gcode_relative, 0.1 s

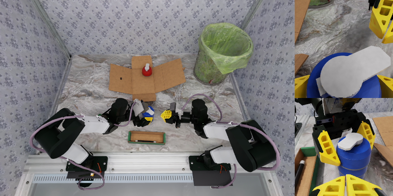R 213 -79 109, 18 96 -22, 98 -19 -1, 0. L 243 -1 86, 31 -87 -39, -94 -34 0, 70. Camera -112 -1 853, 50 0 -87, 0 -100 -1

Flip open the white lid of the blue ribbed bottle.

T1 G91 G1 X1.3 Y9.4 Z-0.6 A0.0 B-0.1 C-0.2 S0.0
T2 G91 G1 X0.0 Y0.0 Z0.0 A0.0 B0.0 C0.0 S58.6
